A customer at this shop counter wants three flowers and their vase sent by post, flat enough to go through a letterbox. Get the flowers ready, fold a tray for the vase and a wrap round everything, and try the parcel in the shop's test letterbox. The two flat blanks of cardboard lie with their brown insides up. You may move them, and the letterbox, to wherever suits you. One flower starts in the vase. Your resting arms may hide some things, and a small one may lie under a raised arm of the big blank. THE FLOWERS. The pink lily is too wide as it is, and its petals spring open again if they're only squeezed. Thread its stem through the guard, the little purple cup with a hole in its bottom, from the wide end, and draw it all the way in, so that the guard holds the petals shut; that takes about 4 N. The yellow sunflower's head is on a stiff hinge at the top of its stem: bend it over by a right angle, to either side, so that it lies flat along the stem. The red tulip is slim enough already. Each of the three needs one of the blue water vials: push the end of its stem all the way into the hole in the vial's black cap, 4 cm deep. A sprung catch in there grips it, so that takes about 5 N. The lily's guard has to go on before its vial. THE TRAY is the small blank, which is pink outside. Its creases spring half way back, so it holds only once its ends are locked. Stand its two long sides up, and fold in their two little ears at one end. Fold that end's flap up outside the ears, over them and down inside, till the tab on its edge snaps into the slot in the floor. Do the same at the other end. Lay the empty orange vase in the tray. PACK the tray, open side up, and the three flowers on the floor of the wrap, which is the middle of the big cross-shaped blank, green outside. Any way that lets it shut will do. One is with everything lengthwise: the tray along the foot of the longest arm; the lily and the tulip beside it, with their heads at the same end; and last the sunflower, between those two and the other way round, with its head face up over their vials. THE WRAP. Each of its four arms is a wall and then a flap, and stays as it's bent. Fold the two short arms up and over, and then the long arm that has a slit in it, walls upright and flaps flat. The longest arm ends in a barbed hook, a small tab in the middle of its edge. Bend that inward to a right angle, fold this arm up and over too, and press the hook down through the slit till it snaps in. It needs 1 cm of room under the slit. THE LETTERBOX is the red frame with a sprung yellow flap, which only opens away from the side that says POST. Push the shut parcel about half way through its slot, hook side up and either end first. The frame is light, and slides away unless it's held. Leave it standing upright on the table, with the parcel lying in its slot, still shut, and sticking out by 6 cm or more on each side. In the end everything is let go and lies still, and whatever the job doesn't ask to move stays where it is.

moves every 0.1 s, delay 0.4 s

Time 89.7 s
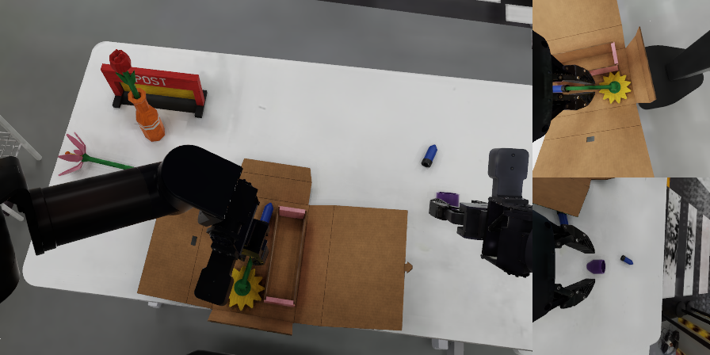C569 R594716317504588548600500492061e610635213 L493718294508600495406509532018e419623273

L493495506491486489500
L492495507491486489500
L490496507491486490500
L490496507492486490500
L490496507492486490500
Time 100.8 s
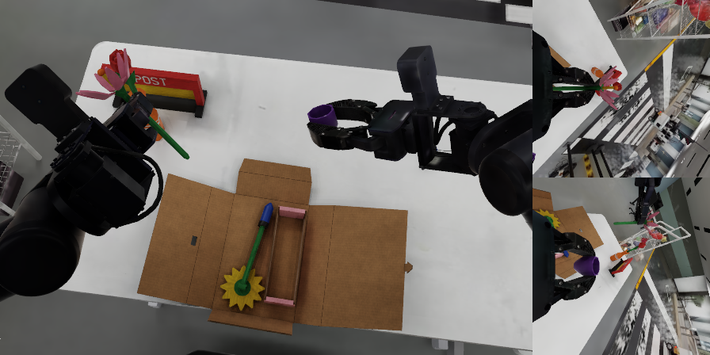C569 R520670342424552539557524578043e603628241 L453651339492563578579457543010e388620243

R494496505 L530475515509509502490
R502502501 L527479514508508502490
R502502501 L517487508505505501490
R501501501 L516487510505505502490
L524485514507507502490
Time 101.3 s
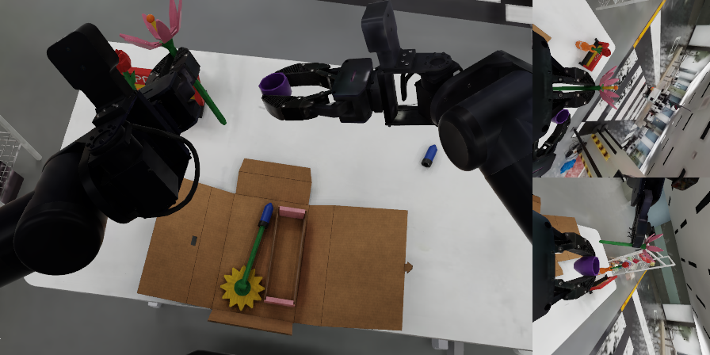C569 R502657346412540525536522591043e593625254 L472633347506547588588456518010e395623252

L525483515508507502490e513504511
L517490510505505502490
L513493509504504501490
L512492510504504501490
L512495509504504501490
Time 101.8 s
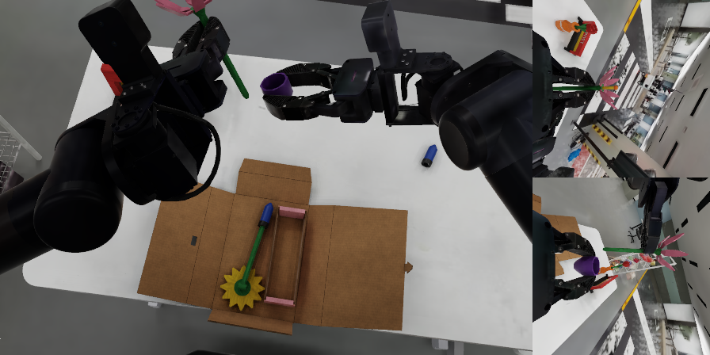C569 R503657347412541525536522591043e593625254 L483625353515537592591458502010e400624258

L510495508503503501490
L508497505502503501490
L507496504502503500490
L506497504502502501490
L506497504502502501490
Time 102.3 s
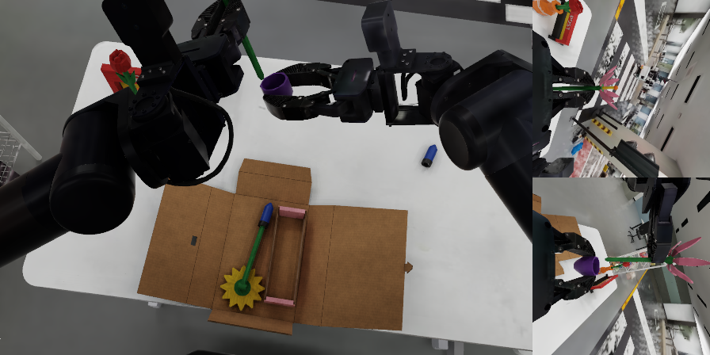C569 R503657347412541525536522591043e593625254 L490622358521530593591460492010e403624261

L507497504502502500490
L505498504502501500490
L503499501
hold
hold
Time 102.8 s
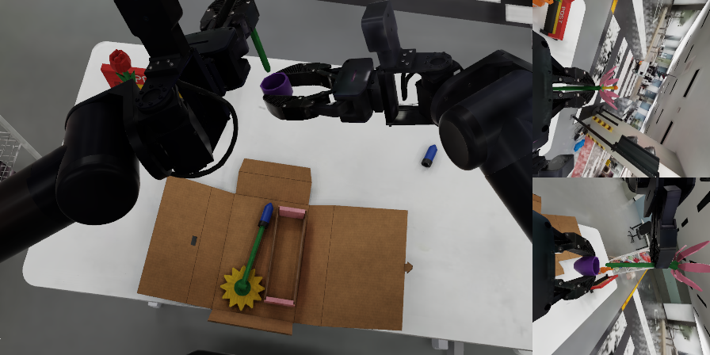C569 R503657347412541525536522591043e593625254 L493620361525527593591461487010e404624262

hold
L505510495
L508520490
L511530486
L510530487
L509526489
L507522491
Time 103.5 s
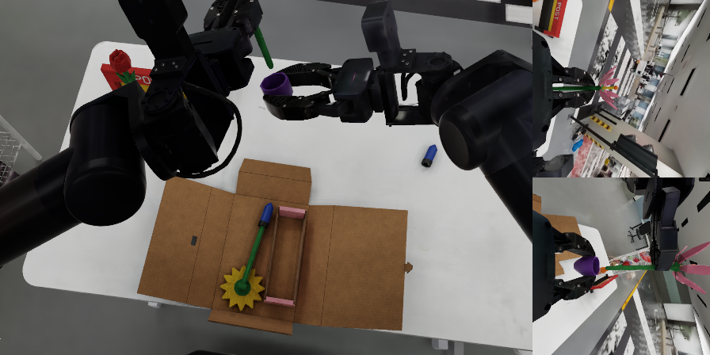C569 R503657347412541525536522591043e593625254 L495621360525525594591462486010e405625262

L506517493
L506517494
L507521492
L508526490
L510530489
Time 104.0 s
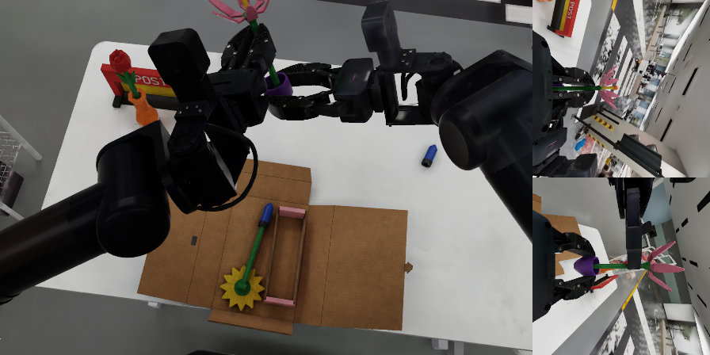C569 R503657347412541525536522591043e593625254 L499634355525525593591462486010e408631257

L510530489
L506519493499501501514e507511490
L503509497499501501512e504506493
L499500501500499500510
hold
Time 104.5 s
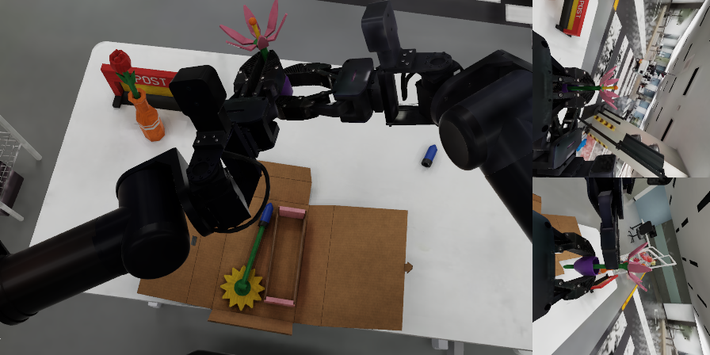C569 R503657347412541525536522591043e593625254 L503644351525525593591461485010e410635254

hold
hold
hold
L499500500500500500522
L500500500500500500522
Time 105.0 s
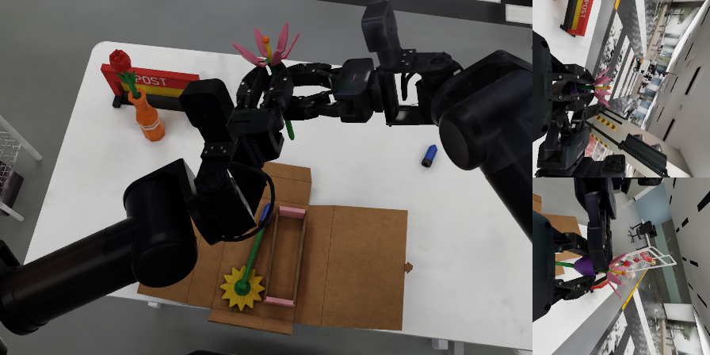C569 R503657347412541525536522591043e593625254 L504647350526526593591462485021e412638252

L500500500500500500516
L500500500500500500506
hold
hold
hold
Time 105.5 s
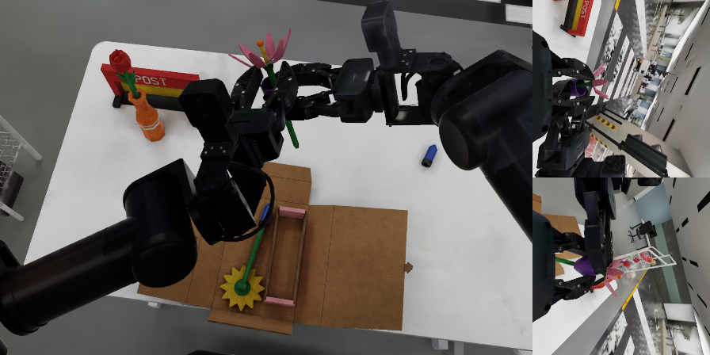C569 R503657347412541525536522591043e593625254 L504647350526526593591462485041e412638252

hold
L500500500500500500523
L500500500500500500523
L500500500500500500517
L500500500500500500506
hold
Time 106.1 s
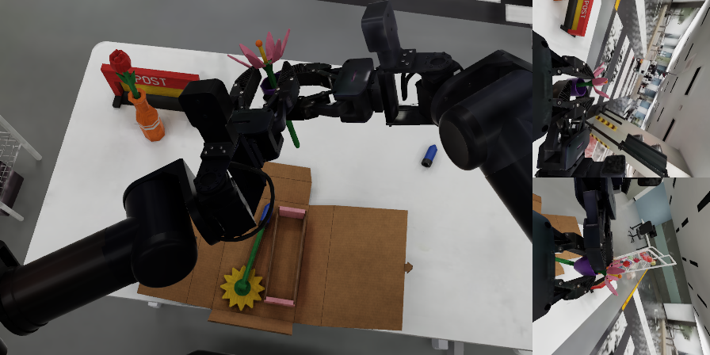C569 R503657347412541525536522591043e593625254 L504647350526526593591462485045e412638252

hold
hold
hold
L500500500500500500523
L500500500500500500523
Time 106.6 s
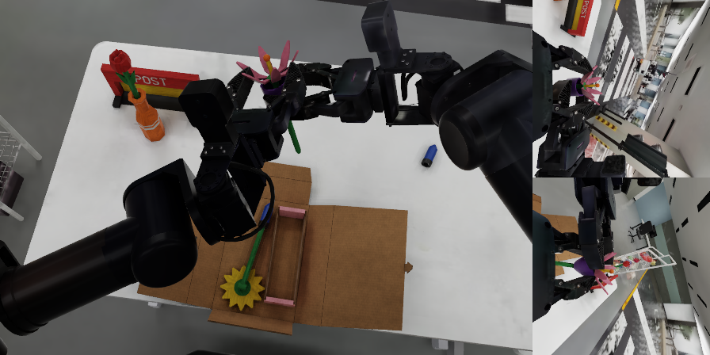C569 R503657347412541525536522591043e593625254 L504647350526526593591462485064e412638252

L500500500500500500517
L500500500500500500506
hold
hold
hold
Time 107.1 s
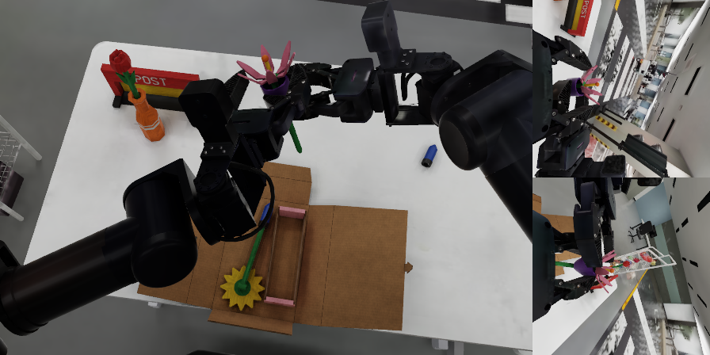C569 R503657347412541525536522591043e593625254 L504647350526526593591462485086e412638252

hold
L496496486
L492492472
L492491465
L499506468500501499488
L506521472500501499488
L507523479498501500491
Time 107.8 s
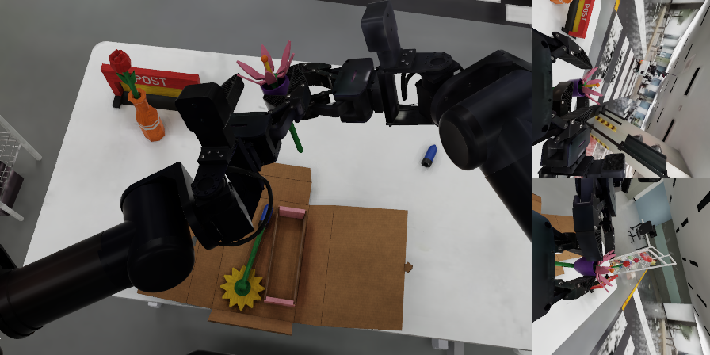C569 R503657347412541525536522591043e593625254 L502645345525526593592462486087e410638250

L509527485498501501479
R500496501 L512535484498501501482
R499495501 L512543483496501502486
R497491501 L509546483494501503495
R495488501502499502490 L509547487493502504481
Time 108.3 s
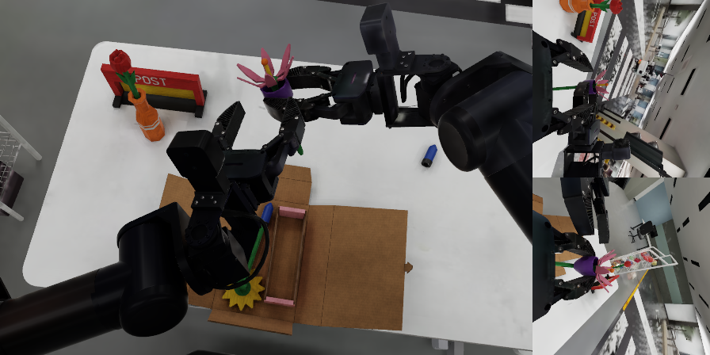C569 R503659346413542525537522590043e594625254 L502647336525521594591461485072e408640243

R494488500502499503490 L510549490492503506482
R492485499502498503490 L508550491491502506486e508508490
R490482499502498504490 L506550491491502506494e508507490
R490482499502498503490 L500500500500500500500
R490484498502497503490 L500500500
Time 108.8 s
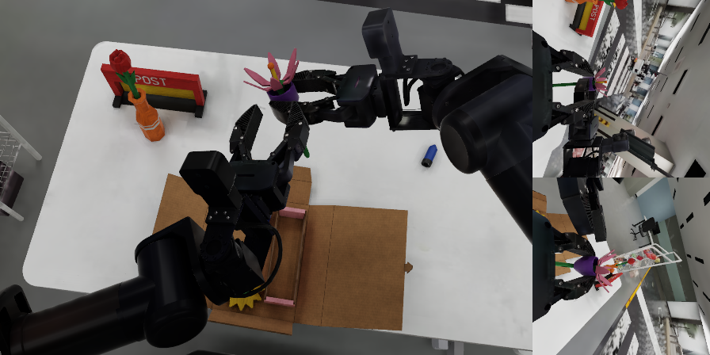C569 R506662347415545526539522589043e594625253 L506650335525516595589458483052e412643241

R487481496502497504490 L499505496
R493491497 L500508495497501502500
R495496497 L502512495497502502500
R496498498 L503514495497501502500
R496498498 L503514495497501502500
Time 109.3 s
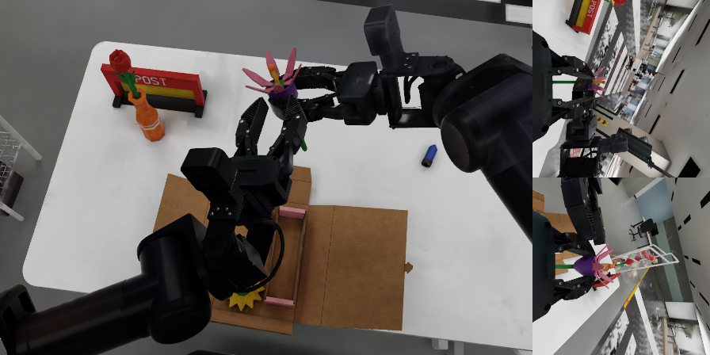C569 R505659347413542526538521590043e594625253 L506647337525513596589457483042e413643241

R496498498 L503514495497501502500
R497499498 L503514495497501502500
R497499498 L503514495497501502500
R497499498 L499509486495502504500
R498499499 L496503477493502505500
R501501502 L498516471491503505500
R505503503 L500531468491504505500
R506507501 L500522480495502503500
R505510499 L502520491497501502500
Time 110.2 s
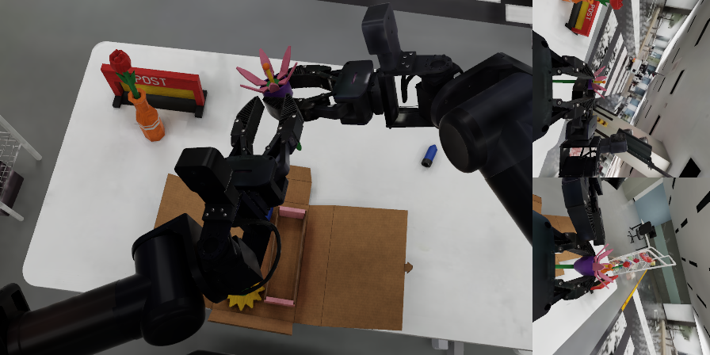C569 R502657346412540525536522591043e594625253 L504645334524515596589458484042e411642241

R504509499 L505529493497501502500
R503507499 L506536491497500502500e509509486
R502504499 L505525493e508508488
L505519503
L506514511
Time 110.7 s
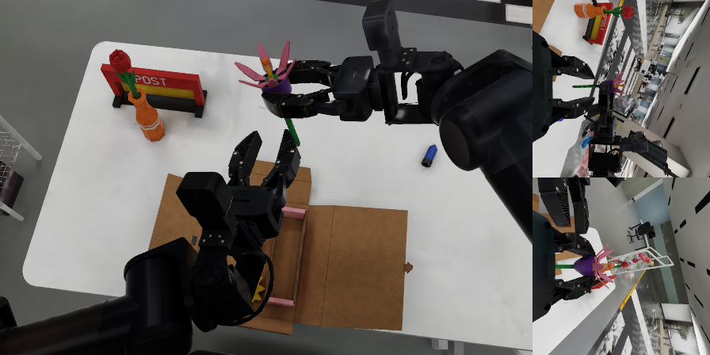C569 R502656347412540526536521591043e593625254 L504656325526526593591462485042e408641237

L506512513
L504507510
L503504509
L503502509
L503501509
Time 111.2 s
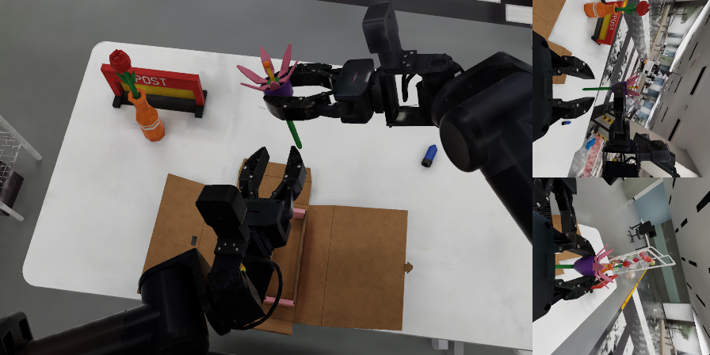C569 R503657347412541526537521591043e594625253 L507668325526529592592463485042e412645235

L502501508
L502501508
L502501508
L502501507
L501501504
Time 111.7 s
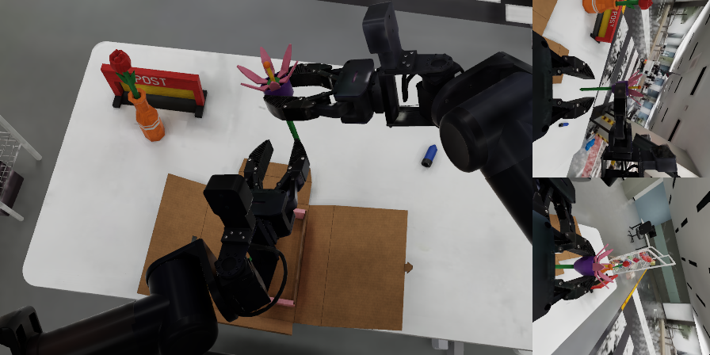C569 R503657347412541526537521591043e594625253 L509670329526529592592463486042e415646236

hold
hold
hold
hold
hold
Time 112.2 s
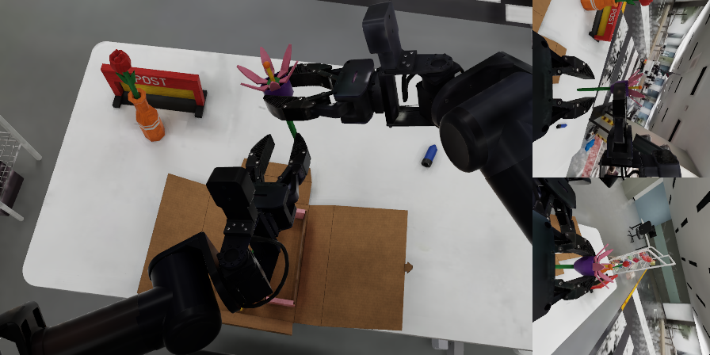C569 R503657347412541526537521591043e594625253 L509671332526529592592463486042e417646238

hold
L501499507499500500495
L502498514500500499495
L502494519501499498491
L502497519500499498493
L502496519501499498491
L501497519501498498493
L501498511500499499468
L500499504500500500470
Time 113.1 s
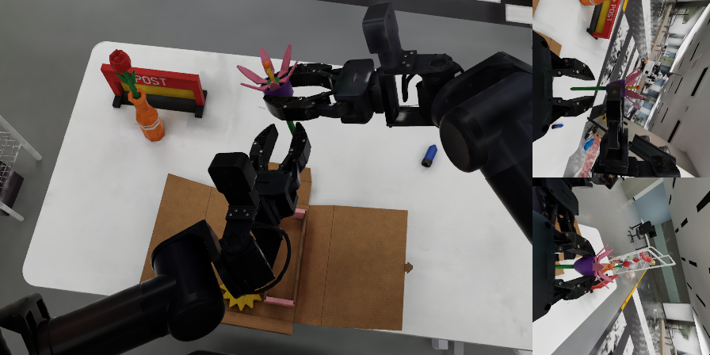C569 R503657347412541526537521591043e594625253 L511670338526529592591461486035e419646240

L499500500500500500481
L499500499500500500490
L499500499500500500490
L499500500500500500490
L501506498
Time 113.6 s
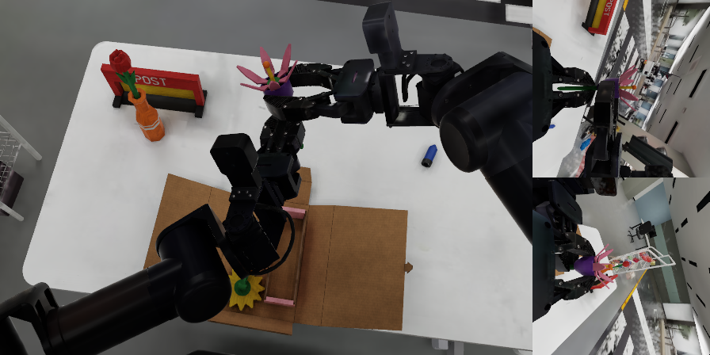C569 R503657347412541526537521591043e594625253 L511669343526528593590460487010e422647242

L504510496501500501490
L506514495
L507517494500501502490
R498497501 L506518493
R498497501 L506517493
R498497501 L505514494499500502490e507505492
R499498500 L504511495e507504493
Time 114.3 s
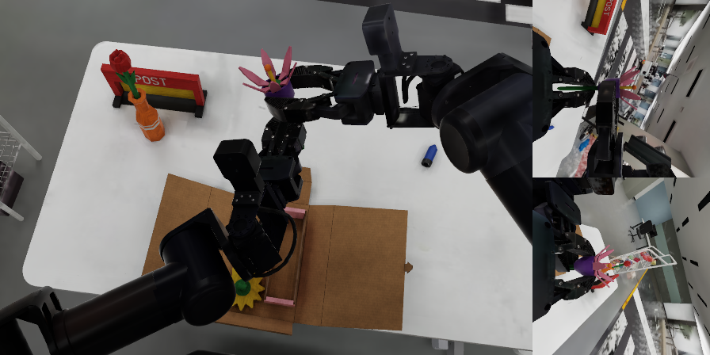C569 R504658347413541526537521590043e594625253 L512671343525525593591460486010e423647242

L503509496
L503506497
L503508496
L504510495
L503509495
